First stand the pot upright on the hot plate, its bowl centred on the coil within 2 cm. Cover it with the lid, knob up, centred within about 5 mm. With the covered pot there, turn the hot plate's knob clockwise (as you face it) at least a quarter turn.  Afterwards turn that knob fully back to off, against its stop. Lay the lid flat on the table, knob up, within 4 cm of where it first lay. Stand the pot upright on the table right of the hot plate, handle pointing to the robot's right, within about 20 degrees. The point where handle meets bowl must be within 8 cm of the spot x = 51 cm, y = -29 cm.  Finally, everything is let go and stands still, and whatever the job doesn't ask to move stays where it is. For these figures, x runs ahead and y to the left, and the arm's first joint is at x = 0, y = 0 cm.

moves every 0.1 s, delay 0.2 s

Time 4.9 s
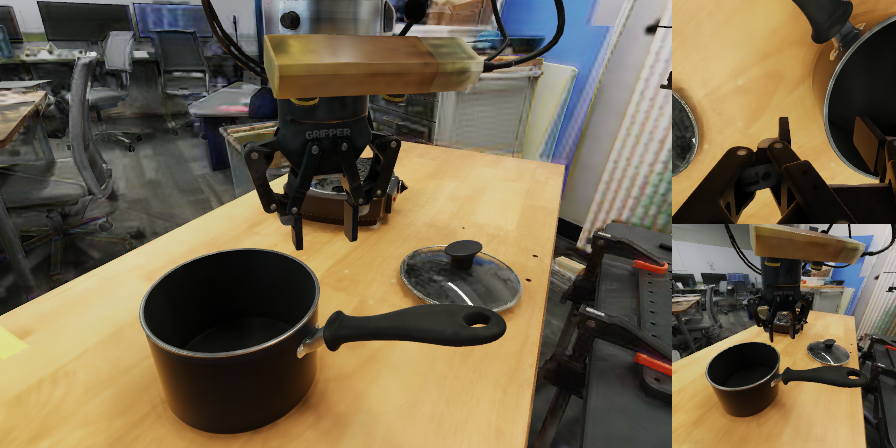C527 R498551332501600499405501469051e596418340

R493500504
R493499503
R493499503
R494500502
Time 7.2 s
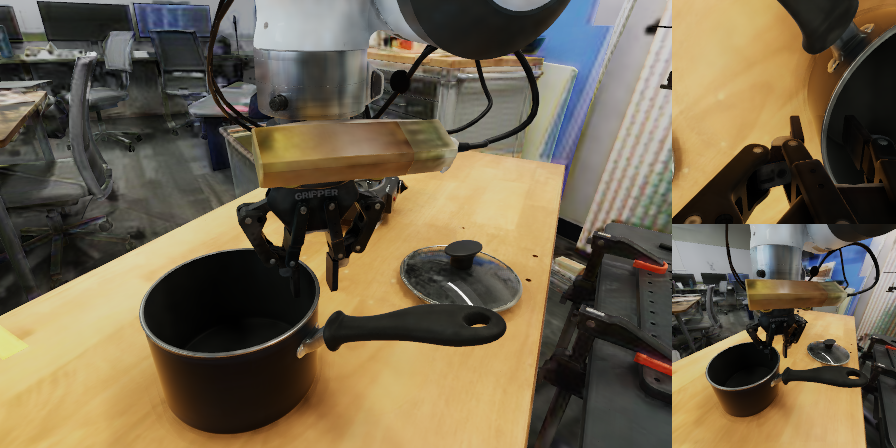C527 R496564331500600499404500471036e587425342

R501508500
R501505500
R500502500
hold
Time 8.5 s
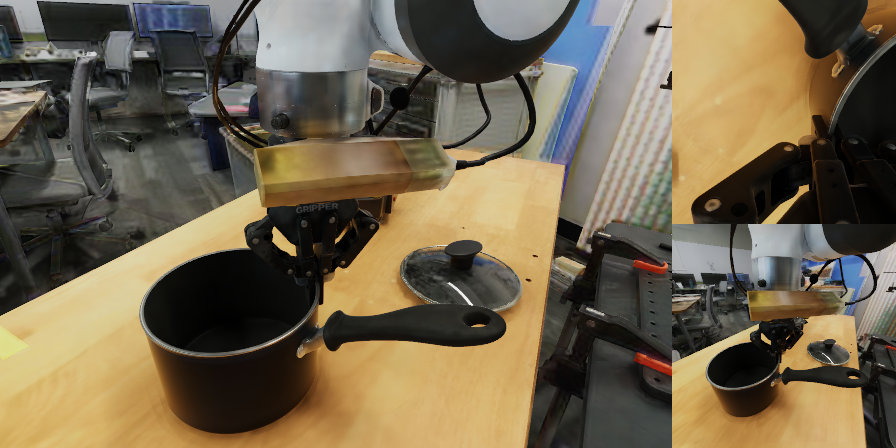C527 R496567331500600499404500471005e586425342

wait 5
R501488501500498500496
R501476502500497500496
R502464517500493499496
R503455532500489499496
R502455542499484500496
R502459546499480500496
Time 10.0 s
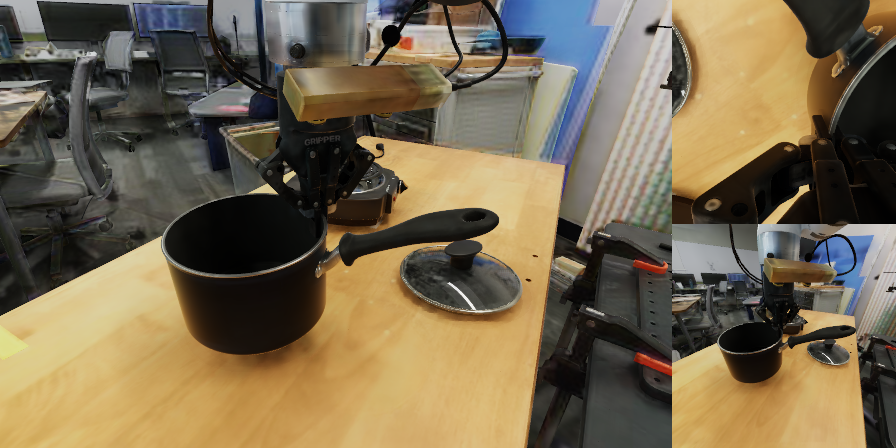C527 R497555349500600502412501452004e593421345

R501477534497482499496
R499477538497482500496
R498476540497482500496
R498479529497486500496
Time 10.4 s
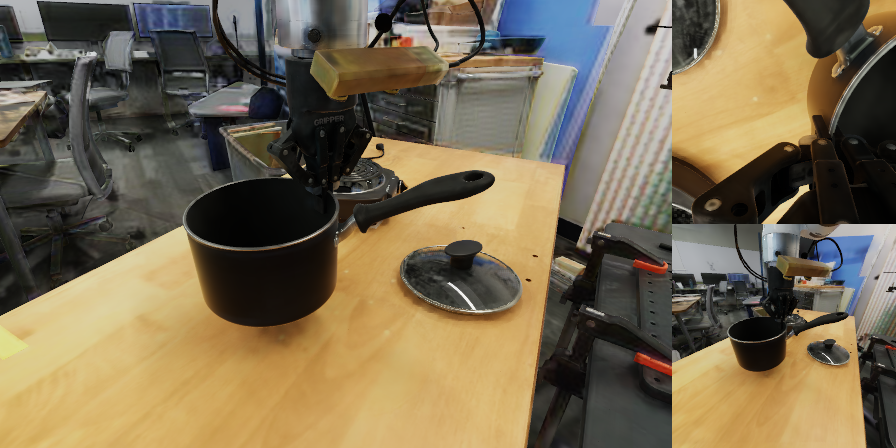C527 R498552360501600502422502437004e595420348

R498479529497486500496
R497480530497484500496
R497479535497483500496
R497481529497486501496
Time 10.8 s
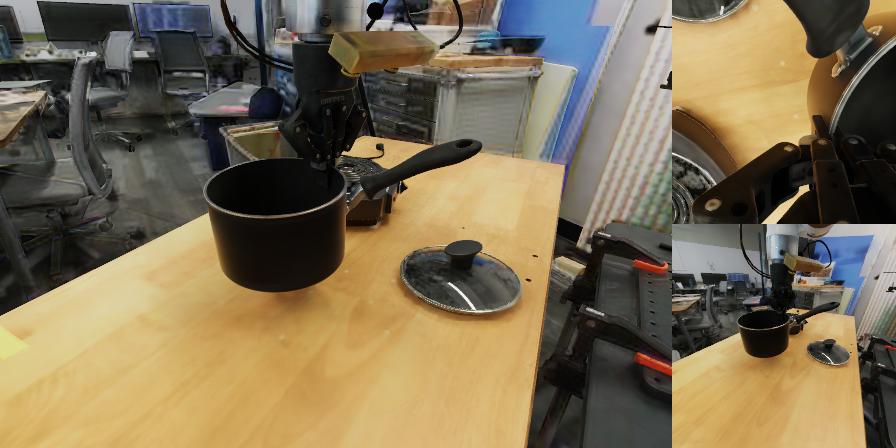C527 R498549372501600503432503427004e597420351

R496482531496486501496
R496482533496485500496
R495482537496484500496
R493484529496487500496
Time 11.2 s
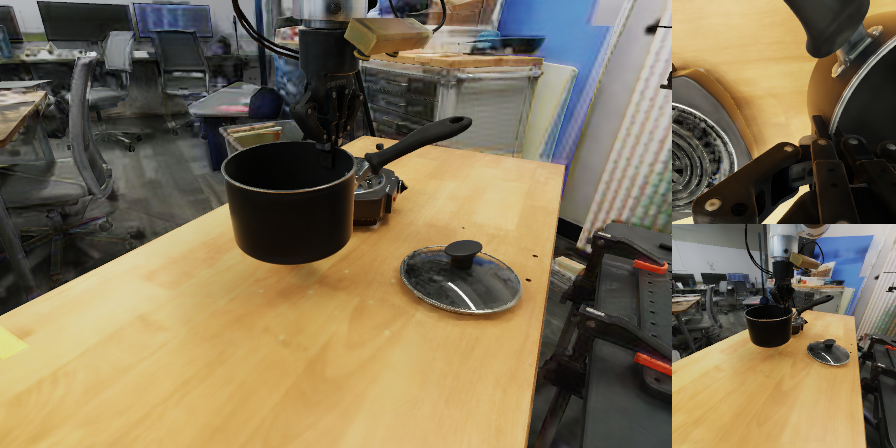C527 R500546384501600503442503419004e598420354

R492486531496486501496
R492487533496485501496
R492486538496483501496
R492487531496486500496
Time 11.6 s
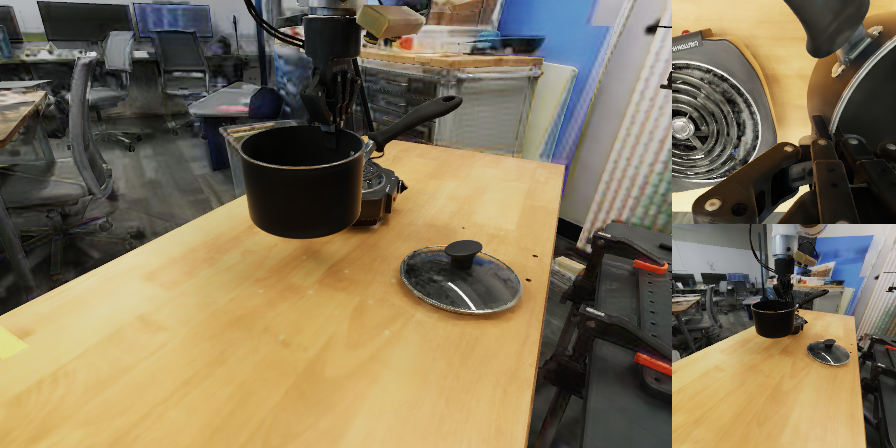C527 R500543395501600504453504412004e599421357

R492487534496486500496
R492486536496485500496
R492485541496483501496
R492487534496486501496
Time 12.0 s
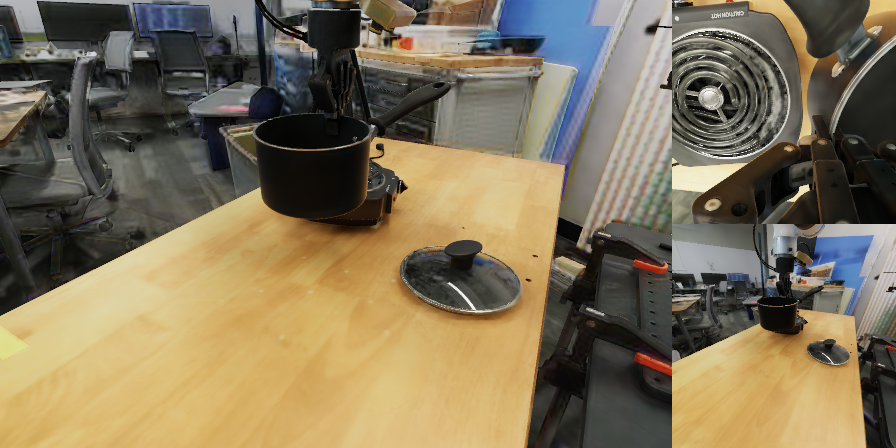C527 R501540406502600503465504406004e599423361

R492488536496486501496
R492488538496484501496
R492487542496482501496
R492489533497486501496
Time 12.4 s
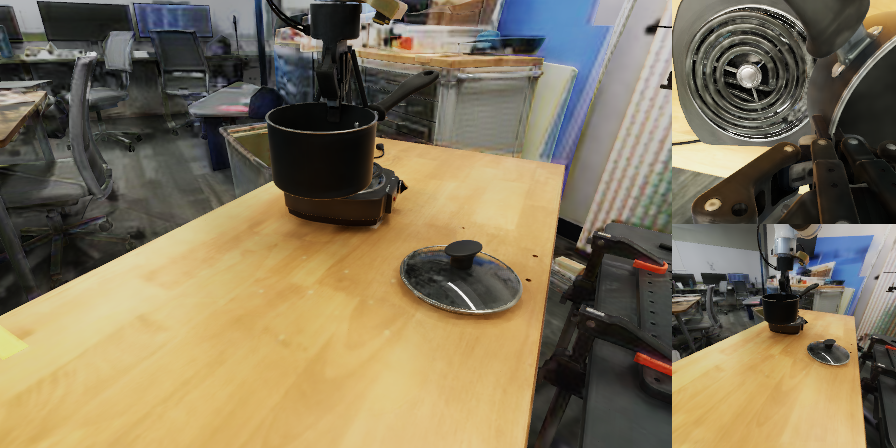C527 R501538418501600503478503402004e599425366

R492490536497484501496
R492491538497481501496
R492491536497481501496
R493494542498479501496
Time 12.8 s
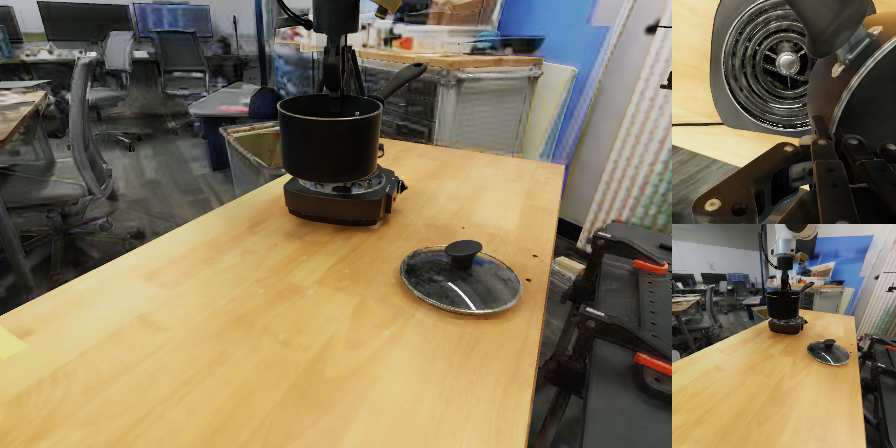C527 R501537429501600502493502400004e598428370

R493497545498477500496
R493497533498482500496
R492504529498485501496
R492509525498486501496
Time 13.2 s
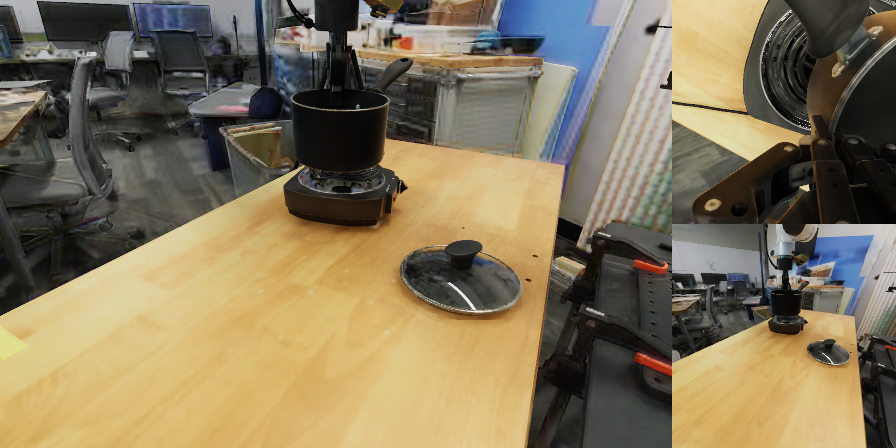C527 R502536440501600502511502401004e597433375

R493511522498487501496
R493511521498488501496
R494507517498491501496
R494505512498493501496
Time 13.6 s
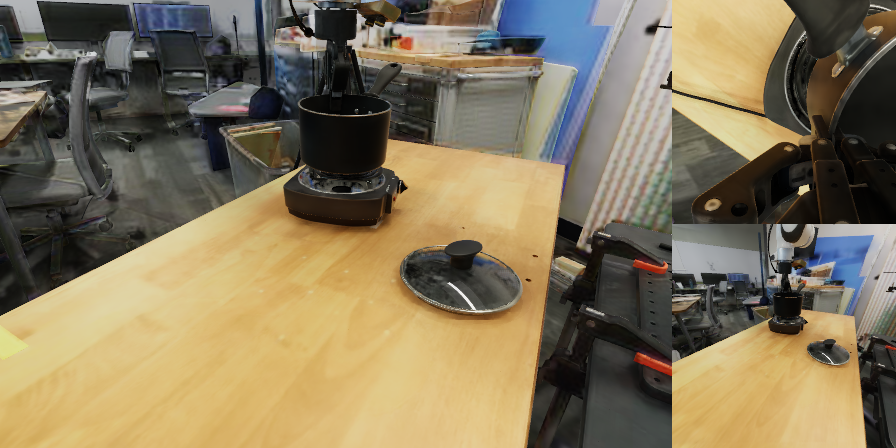C527 R501541446501600502521501402004e595438380

R494503508498494501496
R494502505498495501496
R494502504498496501496
R495503503499496501496
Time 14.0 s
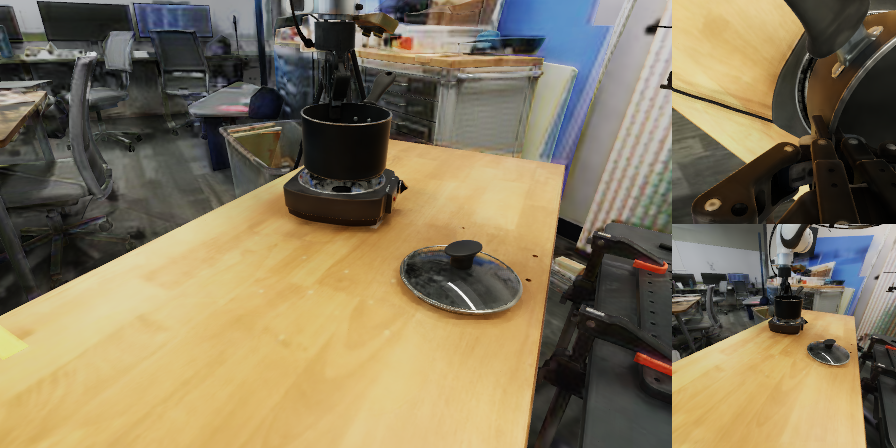C527 R501545448502600501525501403004e594441382

R495504503499496502496
R495504503499496502496
R495504503499496502496
R495504502499497502496
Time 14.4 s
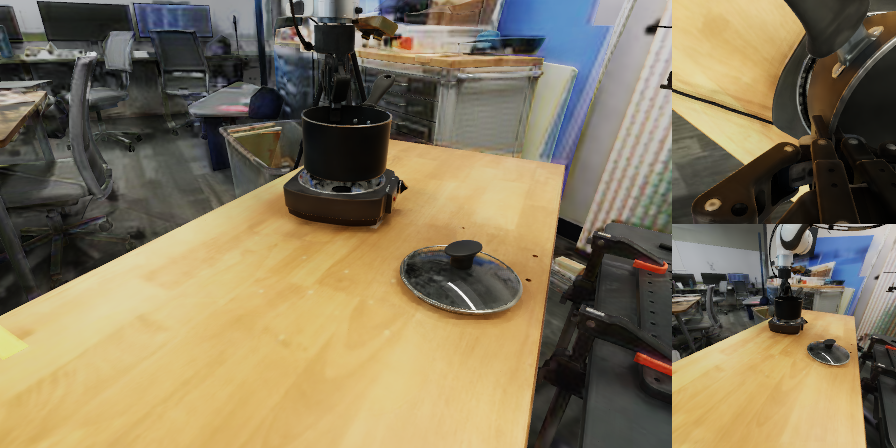C527 R501546449502600501526501403004e594442382

R495503502499497502496
R495503502499497502496
R495503503499497501496
R496503503
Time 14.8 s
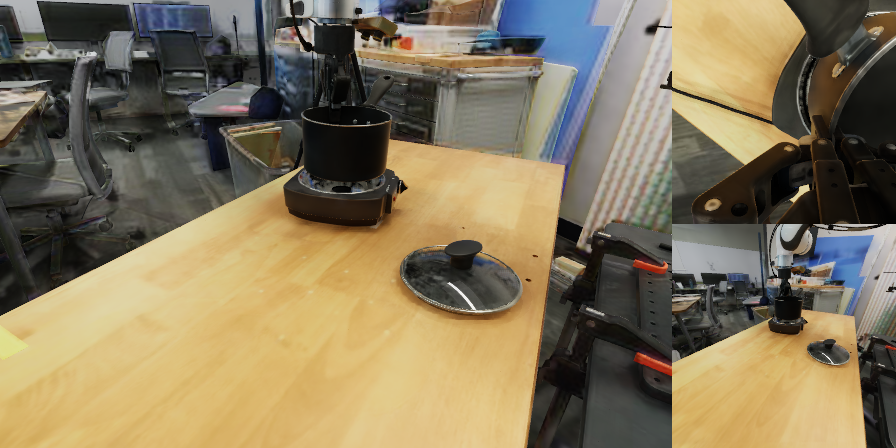C527 R501546449501600501527500404004e594442383

R497502503
R498501503
R498500503
R499500502
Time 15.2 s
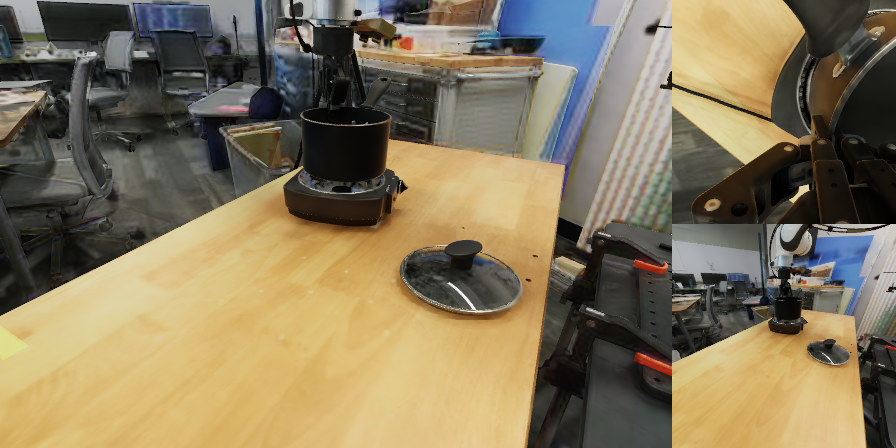C527 R500547449501600500529500404004e594443383

R499500502
hold
hold
hold
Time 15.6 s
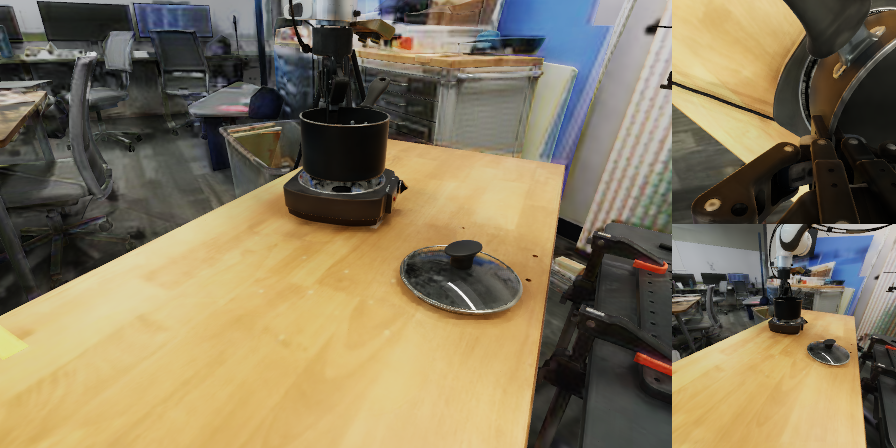C527 R500547449501600500529500404004e593443384

hold
R501500500500501500527
R501500500500501500527
R501500499500501500524
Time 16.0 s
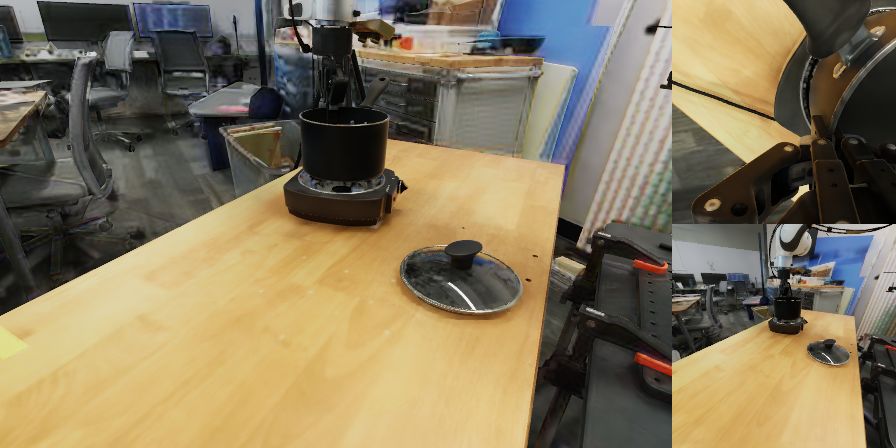C527 R500547449501600500529500404007e593444384

R501500498500501500515
R501500497500501500506
R501499497
R501499497
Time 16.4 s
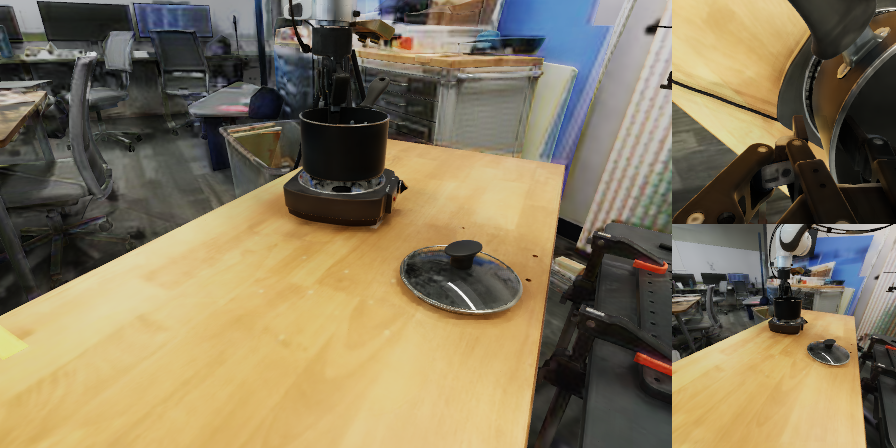C527 R500547450500600500529500404031e593444384

R501499497
R501499497
R501499497
R501499497
R501499497
R501487497
R501475498
R505455493500499500500
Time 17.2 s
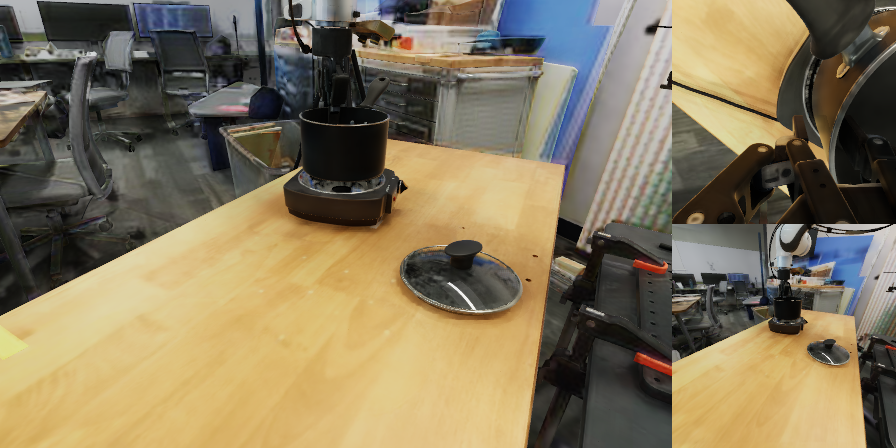C527 R499547450500600500528500404031e594443383

R509440487
R516445473498498499508
R523457462497497499507
R530471455497497499505
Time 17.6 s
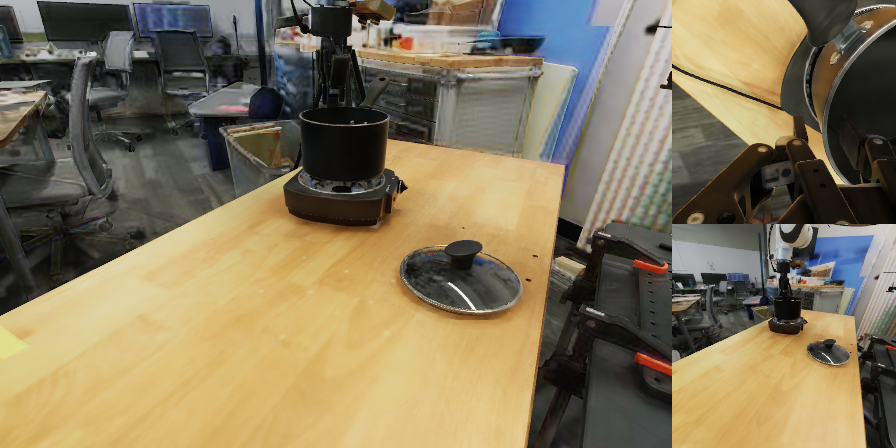C527 R499534449499600503528503404033e596438380

R528485464497497498500
R529493464498497499505
R528497462498497500505
R529499457498497501500
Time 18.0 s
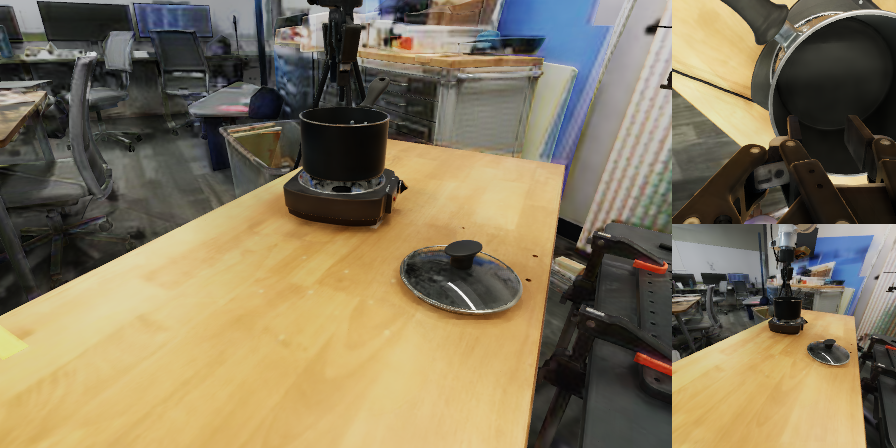C527 R505527439501600502530501405040e601428373

R524498465498497501500
R526498464
R526500462499497501500
R528502458499497501500
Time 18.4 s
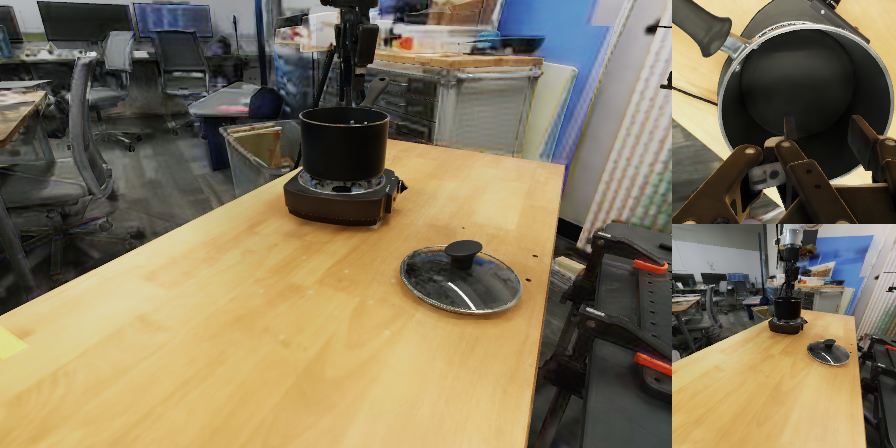C527 R511528428501600500531500405043e606422366

R523501466500497501500
R524501466500497501507
R525501464500497501507
R526502460499496501505
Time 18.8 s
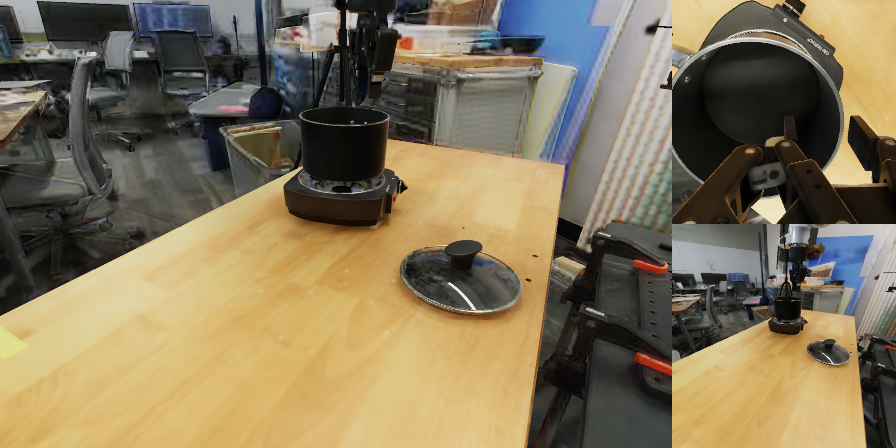C527 R516530418502600500531500405045e610417359

R521500468500496501500
R522500467500496502500
R523501466500496502500
R525503461500496502500
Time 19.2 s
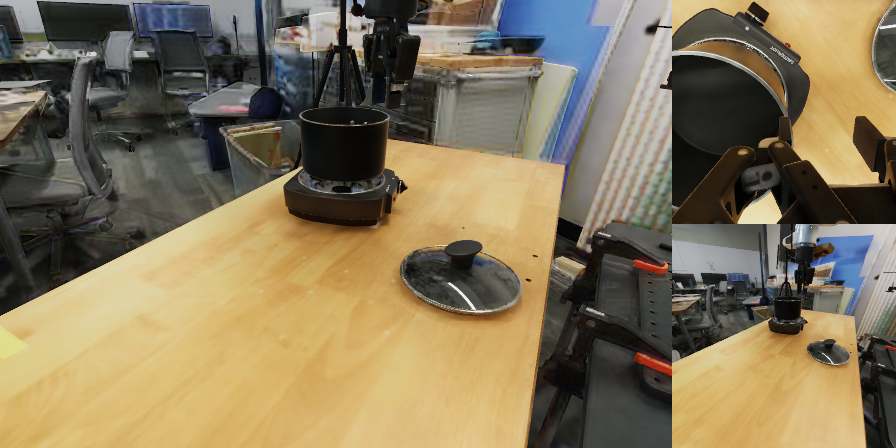C527 R522532407502600500532500405050e613413351

R520500469500496501500
R520501468501496501507
R520501466501496501507
R522504461500496502505
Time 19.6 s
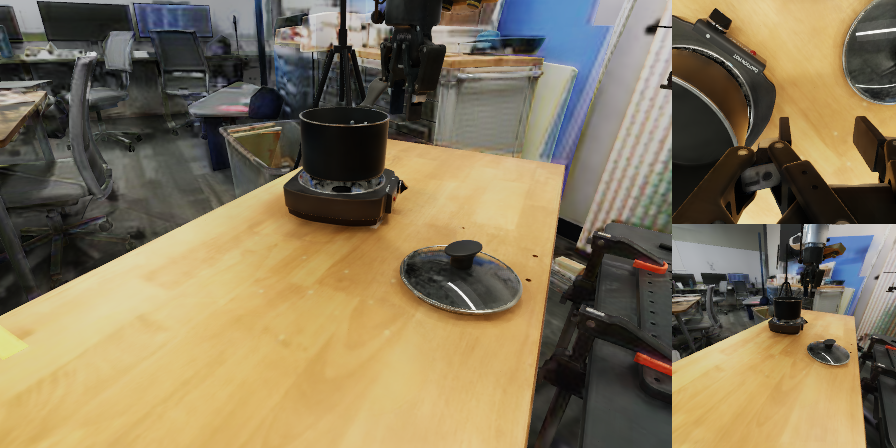C527 R529534397502600500533499406052e617410343

R517502468500496502500
R517504468501496502500
R517506466501496501500
R519510462501495501500
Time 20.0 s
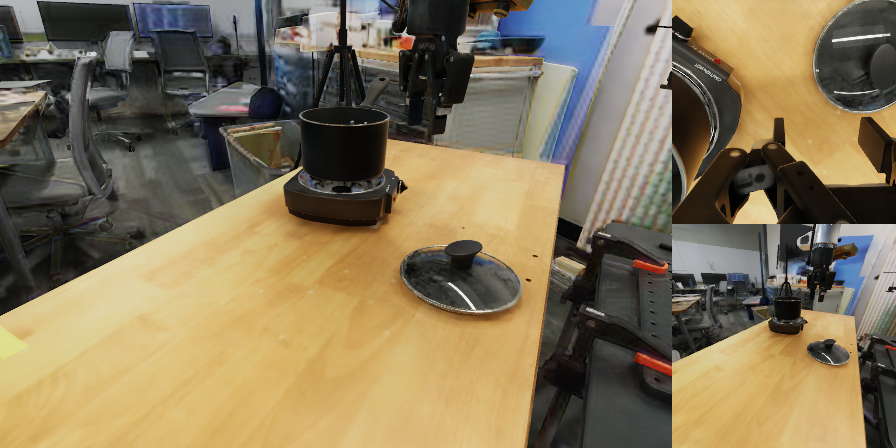C527 R535537388501600500534499406057e620409335

R514507469500495501500
R513511471500495502509
R513516472500495502509
R514522469500495502506
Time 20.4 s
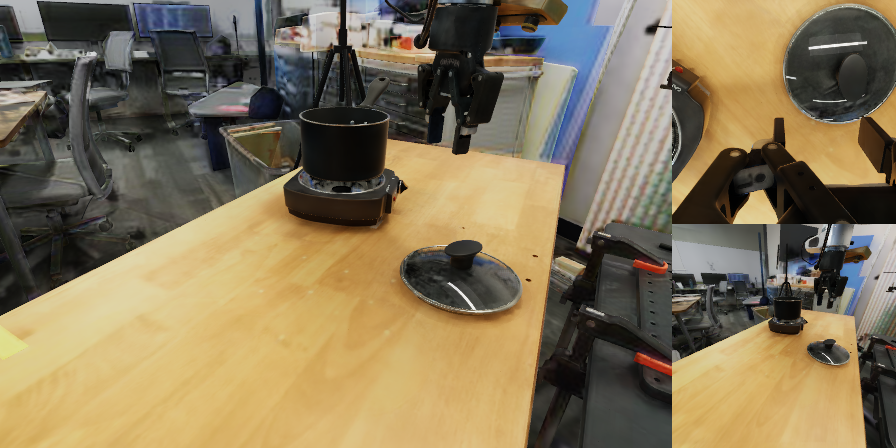C527 R540541378502600500535499406060e623408329

R510517475500496501500
R506520479500496501500
R502520484500496502500
R500522486500497502500
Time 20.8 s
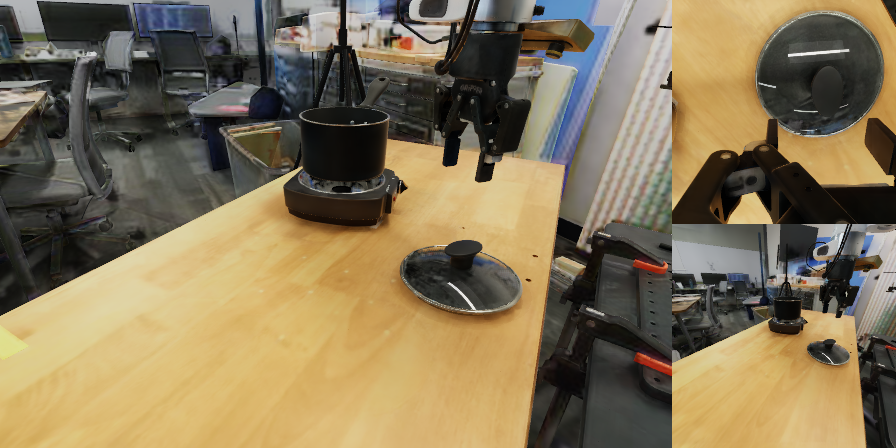C527 R545548371502600500537499407065e624408327

R498522486
R496521487
R494518490499498501505
R492515493499498500505
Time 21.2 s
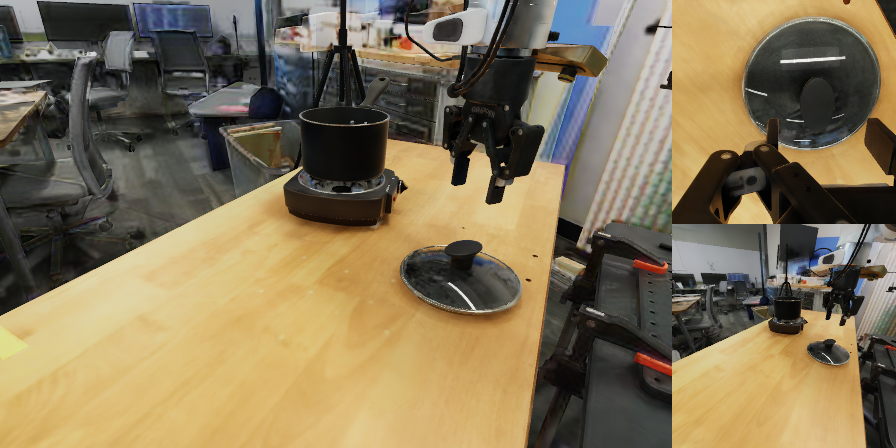C527 R548554368500600501538501408065e622408329

R492513495
R491512496
R491512497
R491512498
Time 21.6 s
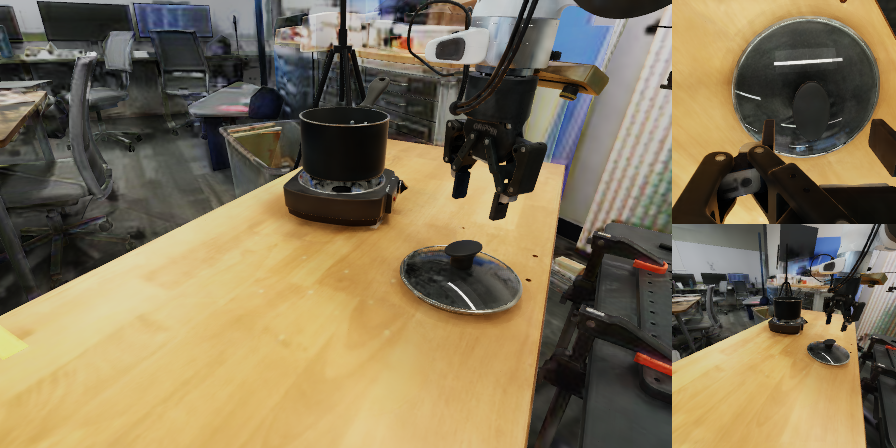C527 R548558367501600501539500408070e620409332

R492510499
R492507499
R492504500
R492502500
